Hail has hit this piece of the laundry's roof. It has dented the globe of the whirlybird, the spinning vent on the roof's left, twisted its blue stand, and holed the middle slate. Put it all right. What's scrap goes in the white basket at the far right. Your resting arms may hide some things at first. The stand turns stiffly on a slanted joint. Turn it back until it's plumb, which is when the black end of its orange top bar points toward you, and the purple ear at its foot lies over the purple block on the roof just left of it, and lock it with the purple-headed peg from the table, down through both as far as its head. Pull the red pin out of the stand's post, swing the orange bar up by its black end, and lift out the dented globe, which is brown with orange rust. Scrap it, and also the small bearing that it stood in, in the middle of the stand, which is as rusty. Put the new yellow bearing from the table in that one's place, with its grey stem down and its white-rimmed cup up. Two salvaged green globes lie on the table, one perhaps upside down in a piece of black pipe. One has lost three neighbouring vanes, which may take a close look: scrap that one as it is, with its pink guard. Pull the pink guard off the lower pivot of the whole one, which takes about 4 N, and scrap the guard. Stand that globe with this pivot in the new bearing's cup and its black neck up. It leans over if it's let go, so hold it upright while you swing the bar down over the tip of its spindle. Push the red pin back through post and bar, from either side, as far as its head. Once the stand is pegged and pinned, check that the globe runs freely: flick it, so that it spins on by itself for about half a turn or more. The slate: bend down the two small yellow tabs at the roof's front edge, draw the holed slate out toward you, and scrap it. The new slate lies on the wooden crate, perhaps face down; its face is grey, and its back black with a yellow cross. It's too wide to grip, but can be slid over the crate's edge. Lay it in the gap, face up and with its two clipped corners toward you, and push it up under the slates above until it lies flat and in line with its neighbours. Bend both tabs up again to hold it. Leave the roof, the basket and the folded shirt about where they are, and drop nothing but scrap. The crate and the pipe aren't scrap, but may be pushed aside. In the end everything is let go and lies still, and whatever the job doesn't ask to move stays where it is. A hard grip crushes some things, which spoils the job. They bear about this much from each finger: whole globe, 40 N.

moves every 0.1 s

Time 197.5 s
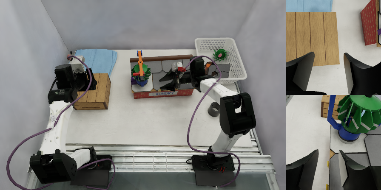C560 R515689379401512497495486599040 L428678378513556582599489492059

R500504500
R500504500
R500504500
R500504500
R500504500
R500504500
R500504500
R500504500
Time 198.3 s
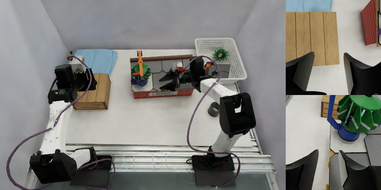C560 R515690379401512497495486599040 L428678378513556582599489492059

R500503499
hold
hold
hold
hold
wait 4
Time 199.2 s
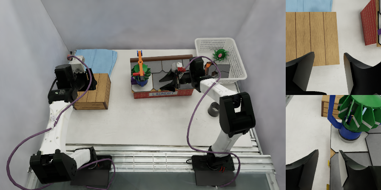C560 R515690379401512497495487599040 L428678378513556582599489492059

hold
hold
hold
hold
hold
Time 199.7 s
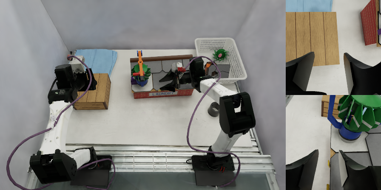C560 R515690379401512497495487599040 L428678378513556582599489492059

done
